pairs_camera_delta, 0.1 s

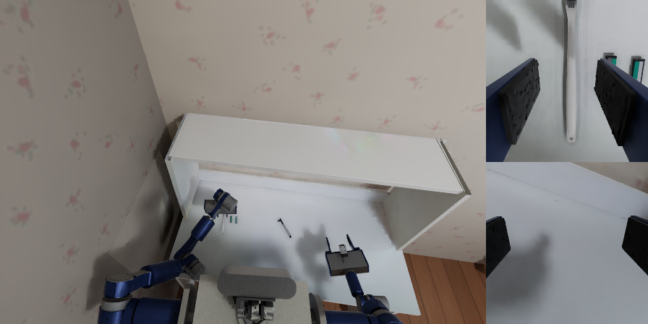R 445 364 1141, 6 -48 88, 97 -19 -17, 86. L -110 281 1300, -2 47 88, 100 2 1, 41. Camera 1240, 1 -63 -78

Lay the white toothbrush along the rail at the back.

R: position x=+0 y=+0 z=+0 | L: position x=+2 y=+7 z=+9 rotation rx=-6.5 ry=-0.3 rz=-0.6 grip=-11
